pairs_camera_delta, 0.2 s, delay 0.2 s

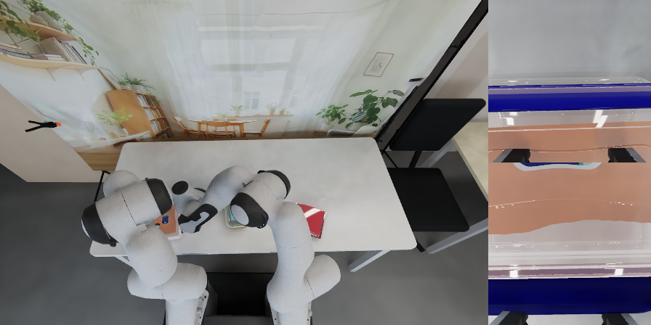R -282 270 1265, -7 59 80, -13 -80 58, 48. L -422 275 1233, 41 43 80, -15 -83 53, 50. Camera 1255, -1 -57 -82

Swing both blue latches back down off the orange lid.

R: position x=-7 y=-18 z=-29 rotation rx=+0.7 ry=-3.4 rz=+2.1 grip=+2 | L: position x=-7 y=-3 z=-6 rotation rx=-2.0 ry=-0.7 rz=+1.7
